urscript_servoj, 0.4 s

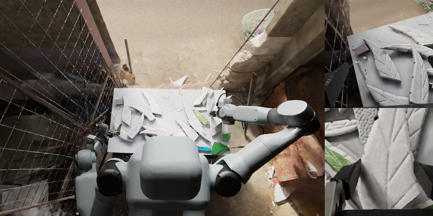R joints -124 -41 43 113 144 -4 27, 390 -313 76, 20 -2 -98, -10 -100 0, 68. L joints 119 -73 -70 -135 -25 28 35, 298 323 216, 78 -24 -58, -28 -96 2, 100. Camera 6 13 1389, 31 2 -95, 3 -100 -1
servoj([-2.1689, -0.7231, 0.7516, 1.9689, 2.5121, -0.0612, 0.4653]) # right
rq_move(82) # right
servoj([2.0696, -1.2672, -1.2288, -2.3595, -0.4301, 0.4923, 0.6131]) # left
rq_move(0) # left

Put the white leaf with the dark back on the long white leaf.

servoj([-2.2257, -0.6953, 0.7570, 1.9155, 2.5547, -0.0173, 0.4642]) # right
rq_move(95) # right
